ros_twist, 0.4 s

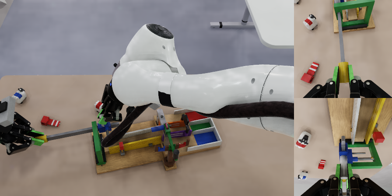R 474 173 122, -11 48 -87, -98 -21 0, 17. L 430 371 80, 15 -69 -71, -98 -21 0, 22. Camera -13 47 836, 62 -1 -79, -2 -100 0

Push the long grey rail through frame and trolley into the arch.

right_twist: {linear: {x: 0.000, y: 0.000, z: 0.000}, angular: {x: 0.00, y: 0.00, z: 0.00}}
right_gripper: {position: 0.000}
left_twist: {linear: {x: 0.010, y: -0.049, z: -0.001}, angular: {x: 0.00, y: 0.00, z: 0.00}}
left_gripper: {position: 0.000}
